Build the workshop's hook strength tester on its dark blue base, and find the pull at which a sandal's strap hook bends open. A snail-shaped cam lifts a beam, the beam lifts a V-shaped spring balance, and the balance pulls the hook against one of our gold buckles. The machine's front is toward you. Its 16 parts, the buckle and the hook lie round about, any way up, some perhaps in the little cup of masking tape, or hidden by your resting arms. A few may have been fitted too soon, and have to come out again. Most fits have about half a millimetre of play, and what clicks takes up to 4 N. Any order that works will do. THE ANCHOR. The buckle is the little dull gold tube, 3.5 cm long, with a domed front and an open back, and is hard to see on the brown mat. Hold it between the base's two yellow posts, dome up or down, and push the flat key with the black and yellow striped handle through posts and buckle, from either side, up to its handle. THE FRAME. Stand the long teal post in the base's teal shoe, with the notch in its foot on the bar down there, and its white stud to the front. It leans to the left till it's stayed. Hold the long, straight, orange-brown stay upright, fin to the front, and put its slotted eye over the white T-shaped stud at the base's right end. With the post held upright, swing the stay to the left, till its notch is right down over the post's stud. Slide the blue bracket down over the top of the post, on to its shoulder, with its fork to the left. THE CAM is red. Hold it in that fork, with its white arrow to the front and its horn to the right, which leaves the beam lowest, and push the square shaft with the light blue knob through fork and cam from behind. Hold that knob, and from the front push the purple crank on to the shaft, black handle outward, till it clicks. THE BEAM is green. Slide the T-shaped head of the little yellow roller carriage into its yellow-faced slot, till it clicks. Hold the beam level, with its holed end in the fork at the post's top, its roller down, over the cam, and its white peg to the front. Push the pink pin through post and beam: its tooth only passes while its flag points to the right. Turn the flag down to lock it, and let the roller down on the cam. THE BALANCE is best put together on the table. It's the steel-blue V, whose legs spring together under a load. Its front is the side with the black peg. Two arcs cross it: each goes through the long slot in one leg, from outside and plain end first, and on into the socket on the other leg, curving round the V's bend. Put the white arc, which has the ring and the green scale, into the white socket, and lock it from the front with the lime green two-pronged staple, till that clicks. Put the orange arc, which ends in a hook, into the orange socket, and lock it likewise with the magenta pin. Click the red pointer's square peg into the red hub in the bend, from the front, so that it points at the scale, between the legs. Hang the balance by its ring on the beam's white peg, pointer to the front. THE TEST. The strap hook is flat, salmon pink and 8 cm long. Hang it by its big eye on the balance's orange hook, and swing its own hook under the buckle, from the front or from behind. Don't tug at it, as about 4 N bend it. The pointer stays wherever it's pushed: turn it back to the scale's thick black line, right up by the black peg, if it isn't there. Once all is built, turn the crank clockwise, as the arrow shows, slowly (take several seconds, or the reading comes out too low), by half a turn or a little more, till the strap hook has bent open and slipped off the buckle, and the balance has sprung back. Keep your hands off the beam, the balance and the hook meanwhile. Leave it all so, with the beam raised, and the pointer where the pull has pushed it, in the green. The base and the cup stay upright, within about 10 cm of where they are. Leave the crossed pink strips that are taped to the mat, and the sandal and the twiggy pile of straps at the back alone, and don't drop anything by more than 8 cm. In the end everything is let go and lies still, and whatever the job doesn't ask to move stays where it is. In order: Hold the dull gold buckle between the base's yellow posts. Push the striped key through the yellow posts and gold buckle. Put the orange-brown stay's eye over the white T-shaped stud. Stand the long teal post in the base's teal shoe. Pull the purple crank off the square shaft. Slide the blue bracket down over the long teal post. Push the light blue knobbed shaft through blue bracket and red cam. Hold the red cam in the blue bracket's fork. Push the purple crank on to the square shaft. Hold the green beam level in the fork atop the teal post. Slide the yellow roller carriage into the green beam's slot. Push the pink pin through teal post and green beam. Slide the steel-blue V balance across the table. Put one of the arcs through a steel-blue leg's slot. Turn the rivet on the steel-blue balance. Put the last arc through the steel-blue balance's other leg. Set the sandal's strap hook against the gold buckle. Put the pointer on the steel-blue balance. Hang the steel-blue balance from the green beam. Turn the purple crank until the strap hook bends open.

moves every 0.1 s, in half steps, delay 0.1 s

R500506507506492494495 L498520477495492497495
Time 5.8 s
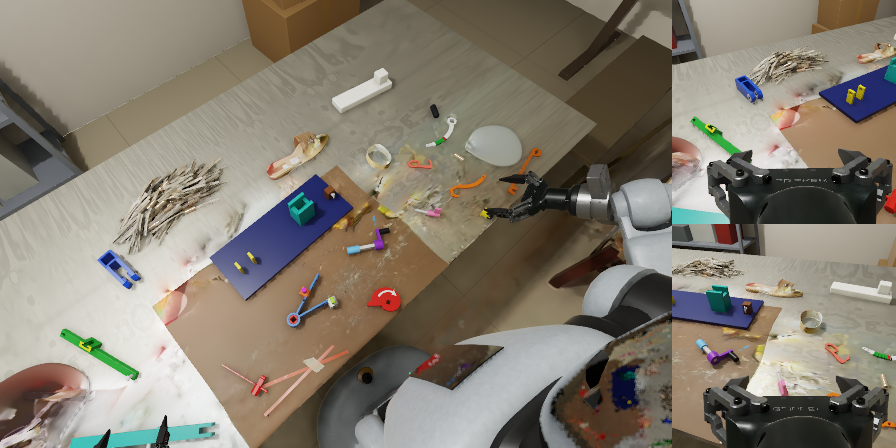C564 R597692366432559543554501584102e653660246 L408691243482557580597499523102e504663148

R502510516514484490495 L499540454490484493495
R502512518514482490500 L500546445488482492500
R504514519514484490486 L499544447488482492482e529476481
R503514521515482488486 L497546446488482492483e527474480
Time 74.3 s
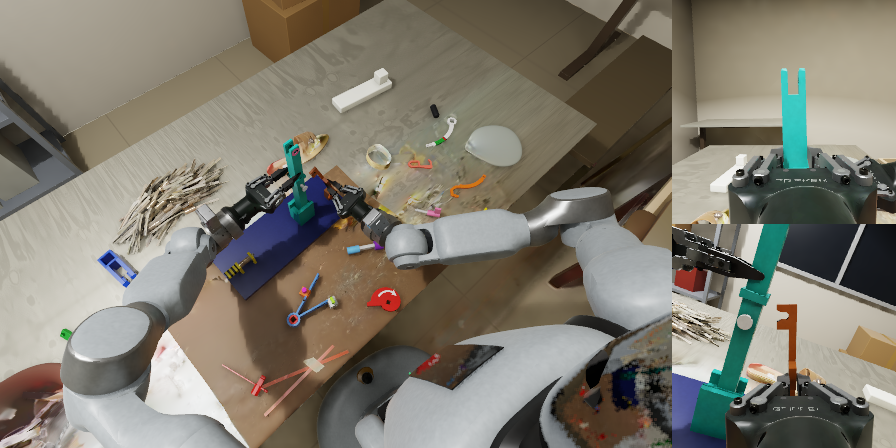C564 R493702383438523575568467566009e627658330 L479677376573496569569500427028e430619257

hold
hold
hold
hold
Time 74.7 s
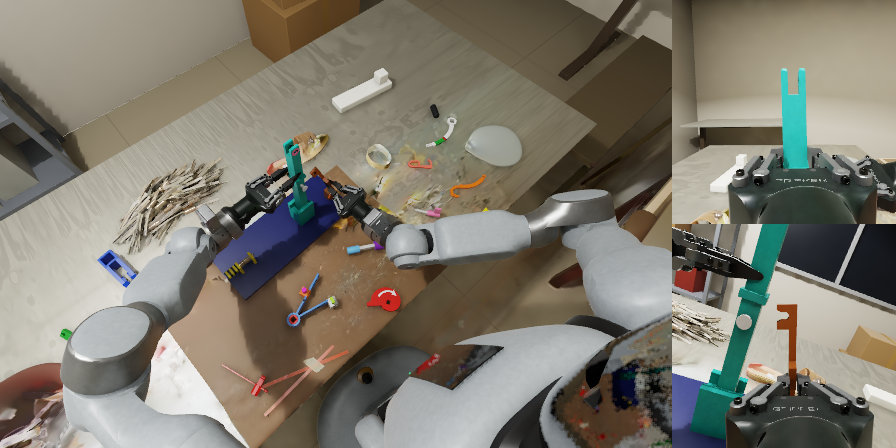C564 R493702383438523575568467566009e627658329 L479677376573496569569499427028e430619257

R497502498502500497492
R494502498504500493492
R492502495508500491492
R488504492509500489492
R488506492509500489492
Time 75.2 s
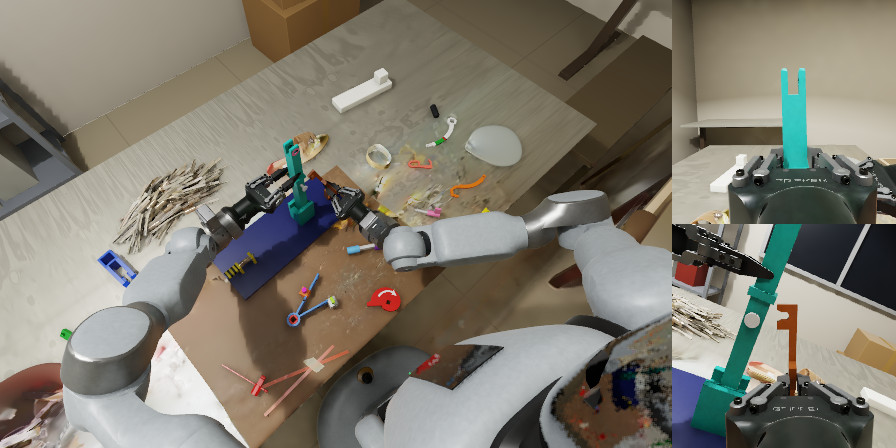C564 R492703382440523576566461564009e625659329 L479677376573496569569499427028e430619257

R487506491511500490492
R486506489511500490492
R484508485508498491492
R485508486505498492491
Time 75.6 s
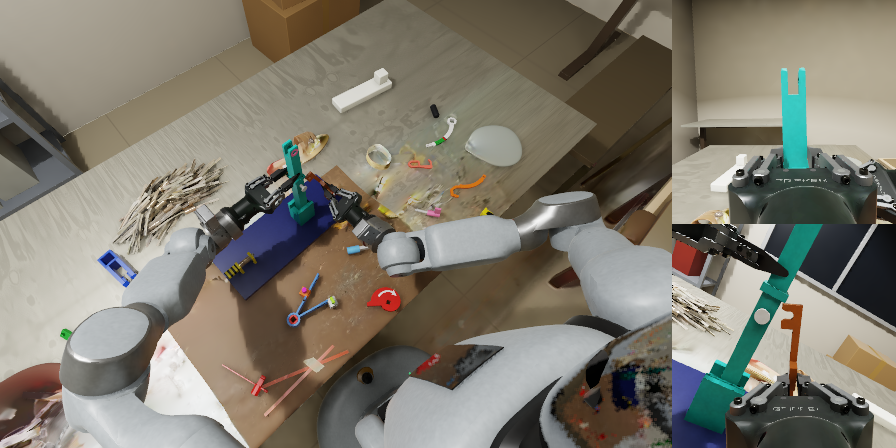C564 R491703381442522579563451560009e622661330 L478677376573496569569499427028e430619257

R490506493507500493492
R488506490507498493492
R488508490505498492492
R491506492
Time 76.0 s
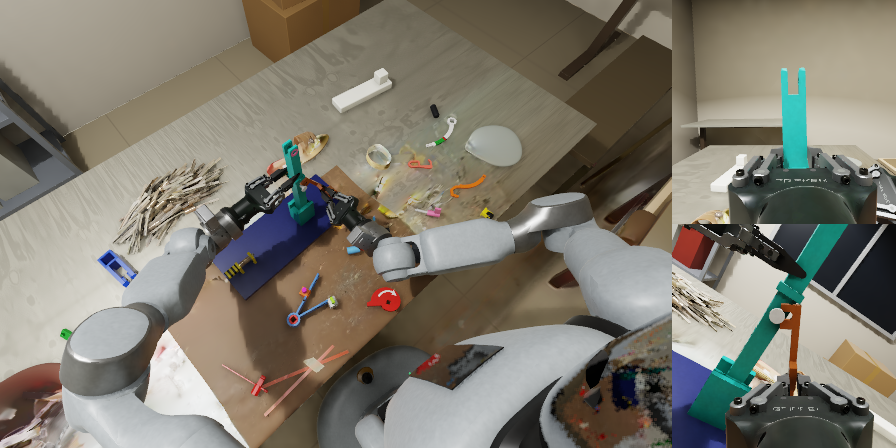C564 R490704380443521580561445557009e620662330 L478677376573496569569499427028e430619257

R491504492
R497502498
hold
hold
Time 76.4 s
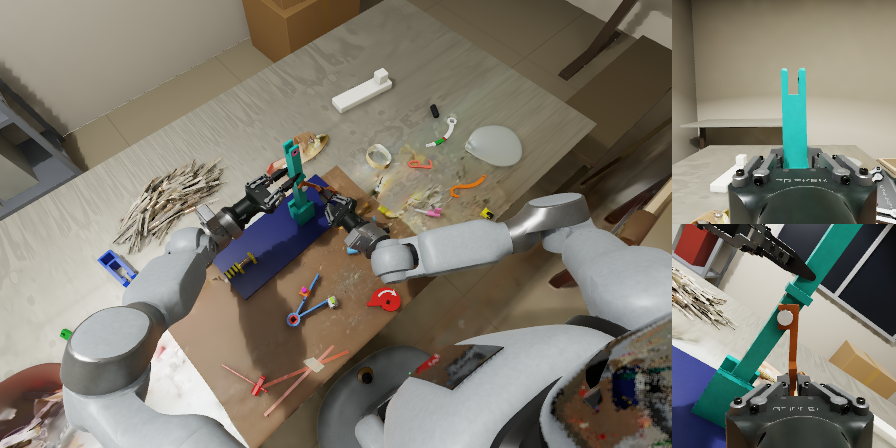C564 R489705379443521579559444558009e619662330 L479677376573496569569499427028e430619257

hold
R498500499
R502500501
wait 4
R500500500500500500514 L499500502500500500514
R500500500500500500512 L499500502500500500512
R500500500500500500510 L498500499500498500510
hold
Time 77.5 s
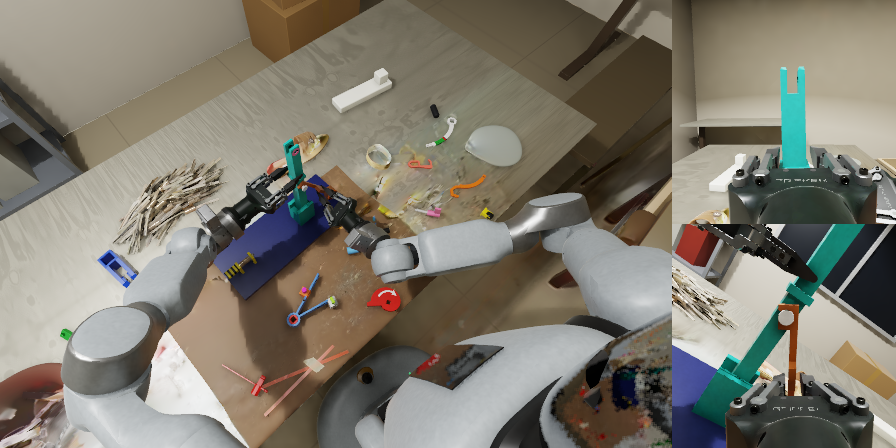C564 R489705379443521579559444558018e619662330 L479677376573496569569499427038e430619257

hold
L499496502
hold
hold
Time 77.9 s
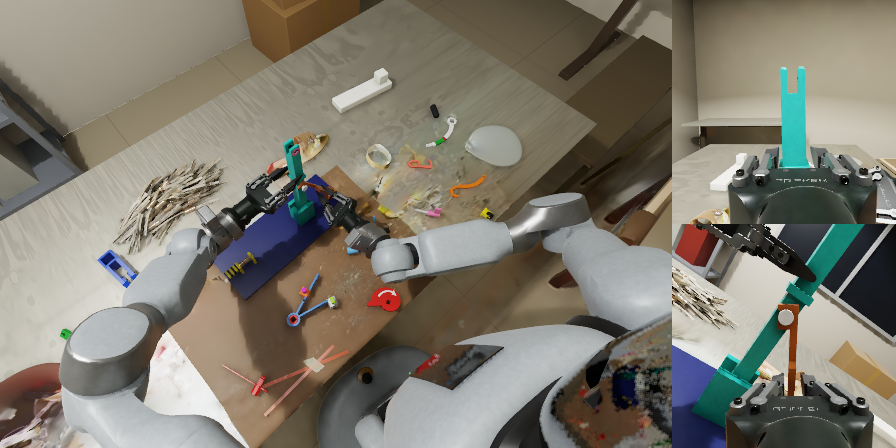C564 R489705379443521579559444558019e619662330 L479677376572496569569499428039e429618257

hold
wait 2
R516494479 L477502480
R532488458 L457504460
R538488448498494496500 L452506452499502509500
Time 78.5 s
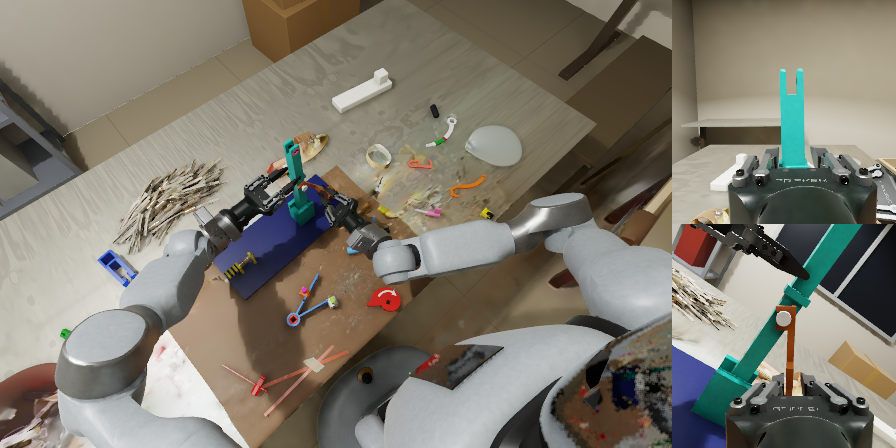C564 R491703377443521580560444557019e621661329 L476677373572496569569499428039e428617255

R539488451495488492500 L465504454498506518500
R544490462494480484506 L474498459499510528500
R547496464491474480506 L474498459500512533500
R554504471493476481509 L479500463499512531509e484452473
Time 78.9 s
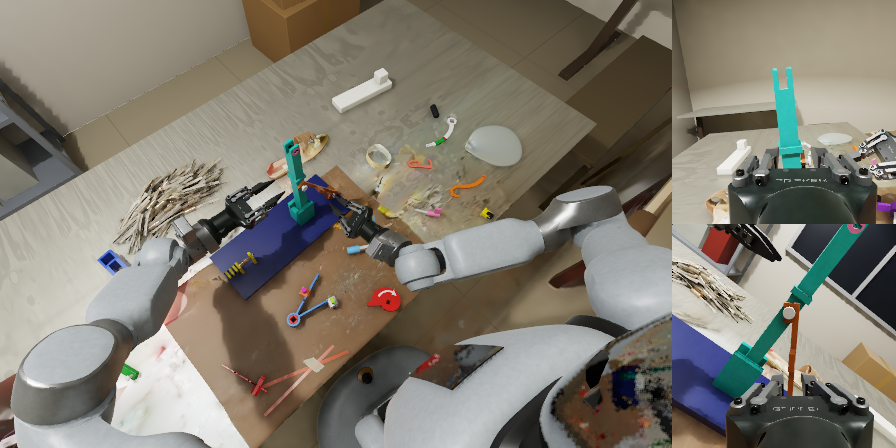C564 R499703368437529572548442565022e632654330 L468679364575508565565509424039e424610249

R558518469493478481506 L481502466499510528509e485464469
R549524472495482485500 L487500475499506521506
R550524475496484488507e547454490 L482498479499508521506
R553532470493482486506 L477508473498510525505
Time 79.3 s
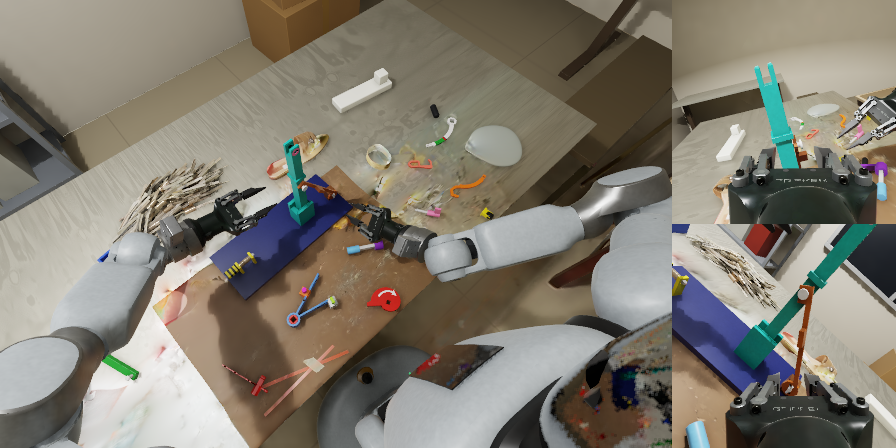C564 R509706362431539561531440574030e644641331 L464679358577523560556520420048e421602245

R556534472494484484500 L471508474499508523500e490486472
R553534473495484485506 L467510477500506522505e487498468
R553536470495482485506 L463512481500506522505
R553538473495482485500 L461514482499508523500
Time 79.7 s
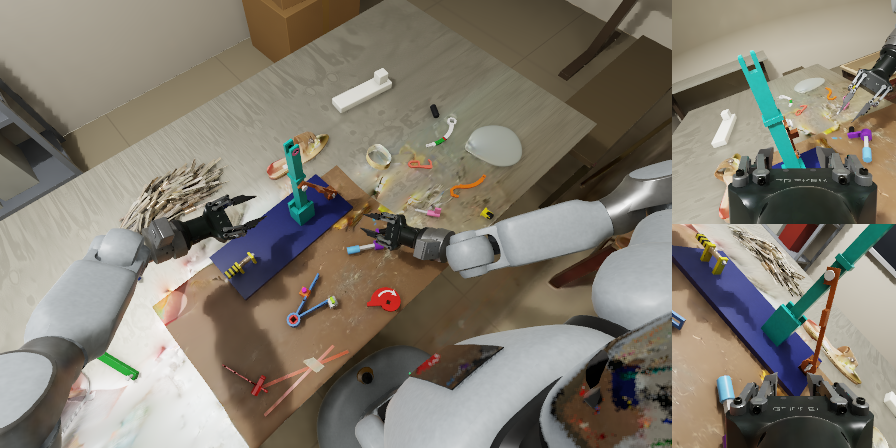C564 R520713356429549550515441579037e652632329 L458682352575537555547529417054e420598240

R551540473494482484500 L451516483499508523506
R551546476492482483500 L442522479500508526505e495504482
R547542483495484485500 L447522483499508523500e492510478
R542548487495484485500 L443516485499506523505
